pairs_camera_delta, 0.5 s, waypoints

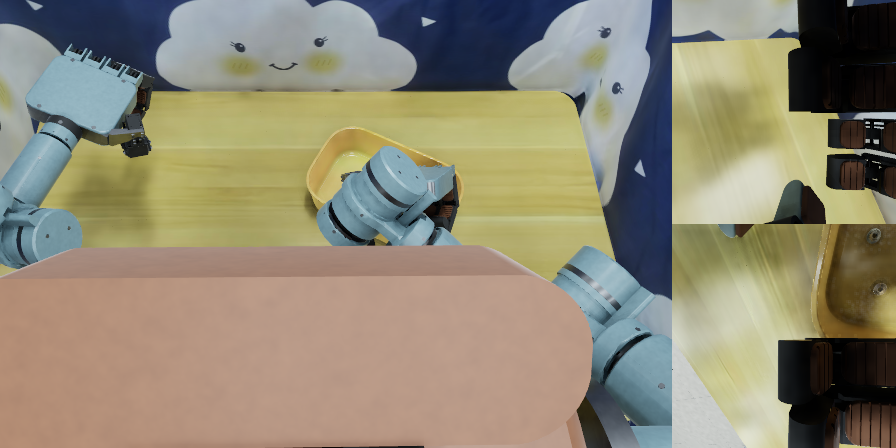R 98 18 863, 2 92 40, -77 26 -59, 142, tips -78 -43 123, -124 -201 94, -100 -216 88, -14 -81 61, 5 -92 53. L -300 -146 825, -18 42 89, -10 -91 41, 18, tips -72 83 100, -69 108 104, -47 120 105, -12 82 60, 8 91 52. Camera 846, 1 -44 -90

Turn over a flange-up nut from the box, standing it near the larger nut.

R: position x=+1 y=-15 z=-37 rotation rx=+7.8 ry=+1.2 rz=-2.9 grip=-38 thumb thumb_x=+2 thumb_y=-11 thumb_z=-4 index index_x=+15 index_y=+24 index_z=+17 middle middle_x=+15 middle_y=+25 middle_z=+20 ring ring_x=+0 ring_y=+0 ring_z=+0 little little_x=+0 little_y=+0 little_z=+0 | L: position x=+0 y=+0 z=+0 rotation rx=+0.0 ry=-0.1 rz=+0.0 grip=+1 thumb thumb_x=+1 thumb_y=+0 thumb_z=+0 index index_x=+0 index_y=+0 index_z=+0 ring ring_x=+0 ring_y=+0 ring_z=+1 little little_x=+0 little_y=+0 little_z=+1
